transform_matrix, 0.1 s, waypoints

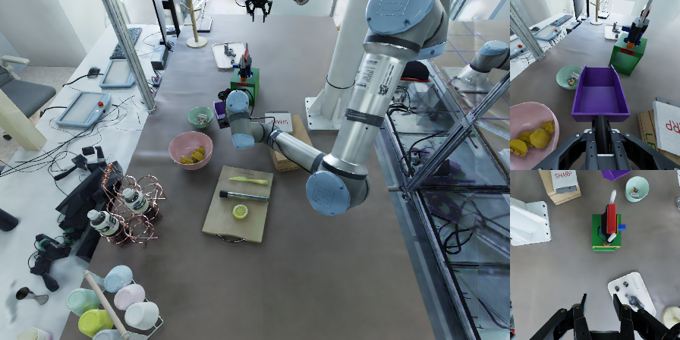R 403 -358 339, 0 0 -100, 99 -14 0, 54. L 512 245 160, 15 -52 -84, -94 -33 3, 23. Camera 397 1114 1000, 1 -59 -81, -100 -2 1
right matrix: 0.136 0.991 -0.004 0.403 0.991 -0.136 -0.001 -0.358 -0.002 -0.004 -1.000 0.339; gripper: 0.054
left matrix: 0.298 -0.942 0.153 0.512 -0.786 -0.333 -0.521 0.245 0.542 0.035 -0.840 0.160; gripper: 0.023

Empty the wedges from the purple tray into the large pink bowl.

right matrix: 0.133 0.991 -0.005 0.403 0.991 -0.133 0.001 -0.358 0.001 -0.005 -1.000 0.338
left matrix: 0.056 -0.998 0.031 0.509 -0.785 -0.063 -0.617 0.151 0.618 0.010 -0.786 0.101; gripper: 0.000
